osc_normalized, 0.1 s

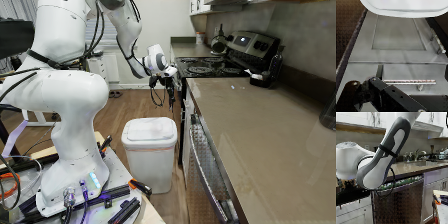R 605 236 -88, 29 -18 -94, 57 82 2, 87. Camera -27 -492 350, 55 68 -49, 78 -63 0

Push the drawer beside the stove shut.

[0.004, -0.001, -0.002, 0.000, 0.000, 0.000, -1.00]
